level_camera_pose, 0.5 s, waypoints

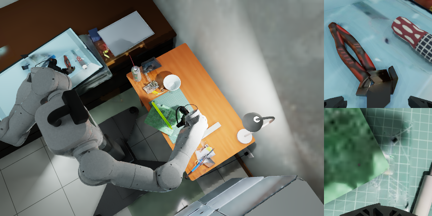R 132 1327 350, -14 94 32, 82 -7 56, 0. L -604 1303 657, 10 80 60, 99 0 -16, 46. Camera 1393, 0 95 30, 100 0 0
R533832337486594532582493556000 L349826414510580560599500484046

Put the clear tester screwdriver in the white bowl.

R537834333483595526574495568021
